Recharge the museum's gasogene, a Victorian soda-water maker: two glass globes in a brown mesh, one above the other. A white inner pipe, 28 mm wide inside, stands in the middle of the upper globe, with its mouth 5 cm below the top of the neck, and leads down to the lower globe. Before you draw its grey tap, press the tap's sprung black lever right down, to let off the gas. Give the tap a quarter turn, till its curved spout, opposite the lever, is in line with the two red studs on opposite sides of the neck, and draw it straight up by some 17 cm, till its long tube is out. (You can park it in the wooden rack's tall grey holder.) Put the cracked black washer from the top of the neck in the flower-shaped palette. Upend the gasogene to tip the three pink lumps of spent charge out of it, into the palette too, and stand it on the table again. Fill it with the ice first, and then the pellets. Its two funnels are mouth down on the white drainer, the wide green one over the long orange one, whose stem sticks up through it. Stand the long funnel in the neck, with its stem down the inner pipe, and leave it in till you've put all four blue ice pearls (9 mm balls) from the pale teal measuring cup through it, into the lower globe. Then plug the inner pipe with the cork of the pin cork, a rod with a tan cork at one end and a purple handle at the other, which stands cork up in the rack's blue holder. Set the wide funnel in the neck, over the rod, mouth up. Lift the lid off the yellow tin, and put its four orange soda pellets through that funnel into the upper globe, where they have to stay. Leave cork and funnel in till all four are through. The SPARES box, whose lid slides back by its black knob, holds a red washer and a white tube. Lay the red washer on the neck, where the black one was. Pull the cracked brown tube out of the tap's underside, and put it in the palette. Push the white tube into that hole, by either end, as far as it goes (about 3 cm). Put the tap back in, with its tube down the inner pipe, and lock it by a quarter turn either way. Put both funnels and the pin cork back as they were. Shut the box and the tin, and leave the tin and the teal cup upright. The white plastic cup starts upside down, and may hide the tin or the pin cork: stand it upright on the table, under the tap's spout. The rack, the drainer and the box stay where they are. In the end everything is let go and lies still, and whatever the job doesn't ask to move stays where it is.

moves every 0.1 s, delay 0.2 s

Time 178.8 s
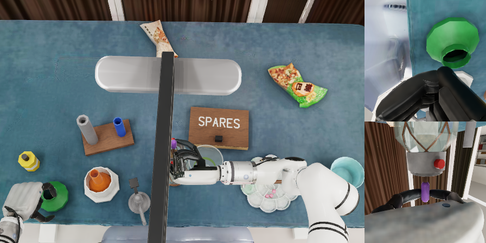C566 R493743346449500586414498449013e574706304 L412784316549587501498500600050e380686277

R500503501
R500502501
R500502500
R500502500
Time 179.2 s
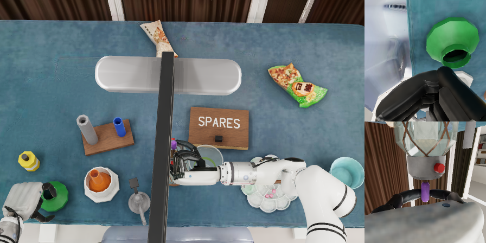C566 R493744346449500586414498449013e573708304 L412784316549587501498500600050e380686277

R500502501
R500502501
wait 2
R500502500500500500526 L490498511500500507500
R500502500500500500526 L481496523500500514500
R500502500500500500514 L486494520501500510500
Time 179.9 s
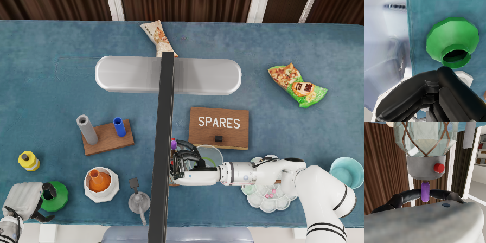C566 R493744346449500586414498449013e573708304 L411784317548588500498500600050e380686278

R508498487500500501505 L489497515500500509500
R516498474 L485499515499501512500
R517500475 L488497517500501510500
R505488482496499506518 L494498509500500505500
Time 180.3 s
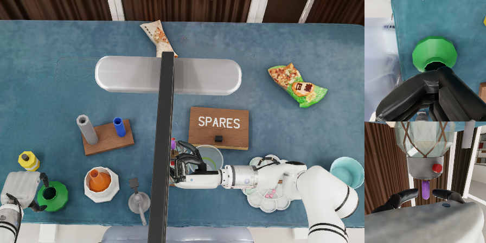C566 R495744343449499586414497449027e575707303 L405783324532595500499500600050e382683282

R495476485493498511518 L498500502
R488468487493498512535
R486467491495499510530
R488472496497499507515
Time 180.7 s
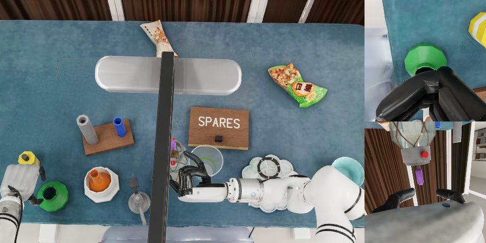C566 R495739334447501585416486448047e579705302 L403783327526597500500500600050e384681285

R489474494497499507530
R490474493496500507528
R491476492496499506514
R494483496498500504505
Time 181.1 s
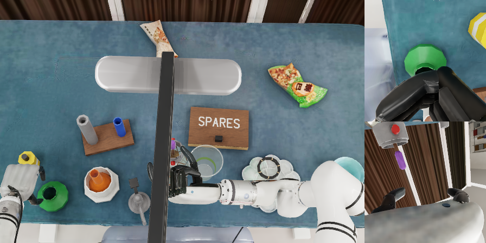C566 R490728331446500584419474448086e579702304 L403783327526597500500500600050e384681285

R494486499498500505509
R493487501497499506508
R493487501498499506505
R495490501499500504500
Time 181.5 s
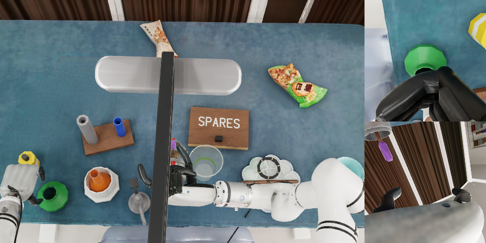C566 R487721329445500584421466448096e578700304 L403783327526597500499500600050e384681285

R496492501498500503500
R496493500498500503500
R496493500499500504500
R496493500499500504500
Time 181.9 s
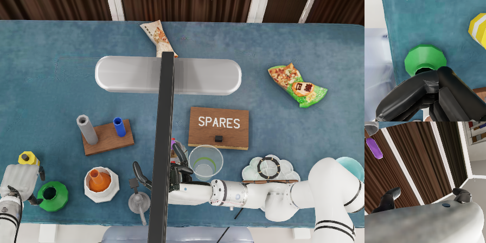C566 R485718329444499583424461449098e577701305 L403783327526597500499500600050e384681285

R497493501498500503500
R498495502
R499497501
R500498501
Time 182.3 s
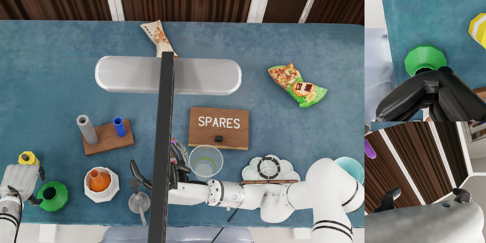C566 R484716329444499583425457449098e576702305 L403783327526597500500500600050e384681285

R500498501
R500498501
R500498501
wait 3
L503507500
L505513501
L506515501
L504511501
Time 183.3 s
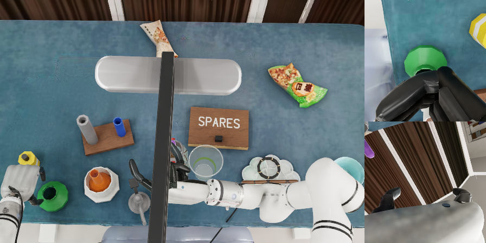C566 R484716329444499583425457449098e576702305 L403785327525597500500500600050e384683285

L503508500
L502507501
L502507501
L502506501
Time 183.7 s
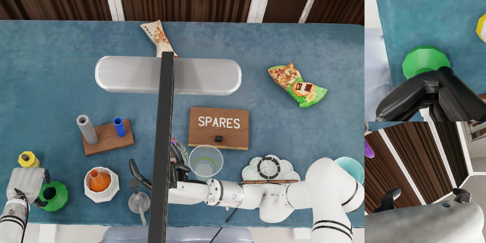C566 R484716329444499583425457449098e576702305 L405789327526597500500500600050e385688285

L502506501
L502506501
L502504501500499500469
L501501501501499500469
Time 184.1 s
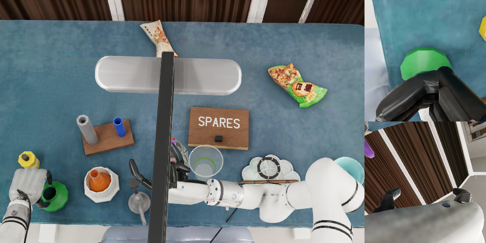C566 R484716329444499583425457449098e576702305 L405792327526597500500500600050e385690285

L500499501501500500488
L500499501500500500487
L500499501500500500487
hold
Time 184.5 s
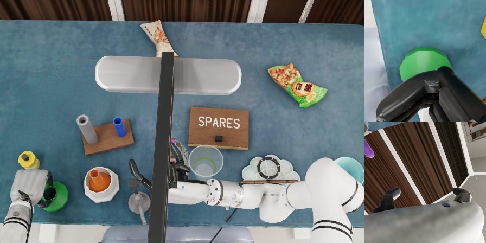C566 R484716329444499583425457449098e576702305 L406792327526597500499500600041e385691285

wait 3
R515498497498500506500 L501491501
R529496494495500511500 L500482501
R526498494495500509500 L498484501
R526497494496500508500 L499486500500498495490
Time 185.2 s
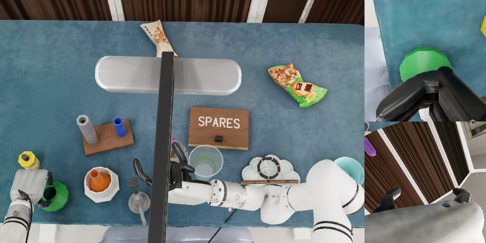C566 R487714328445497583428451450098e577703304 L406790327526597500499500600041e385690285

R531497493495500510500 L501486499500497490490
R526498494495500509500 L498488499500497492490
R516502486498500504500 L501487497499497489490
R512505478 L507483496499496484490
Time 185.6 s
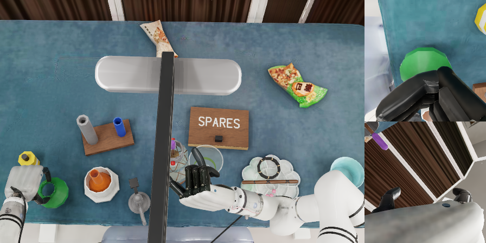C566 R499712326445495584436439454098e582708300 L407784328535594501496500600041e384683284

R505507477502499494500 L508480495500496483490
R500508482505499487500e518483497 L511480494500496482490
R497507490507499484500e516475500 L514481494499497483490
R496504497508499484500 L516481494500498483490
